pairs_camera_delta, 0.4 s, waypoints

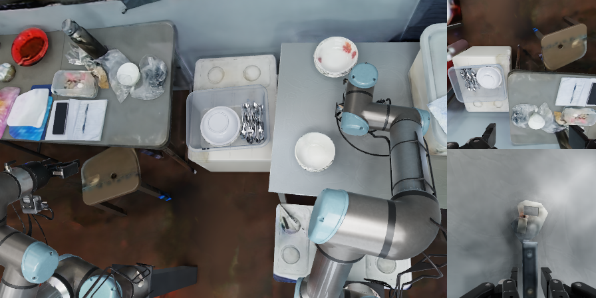R 451 -124 1285, 19 27 94, -76 65 -3, 31. L -460 38 1033, 19 -24 95, -98 -1 20, 88. Camera 1313, -19 -27 -94

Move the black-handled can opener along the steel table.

R: position x=+50 y=+116 z=-34 rotation rx=+0.2 ry=+0.4 rz=+1.6 grip=-31
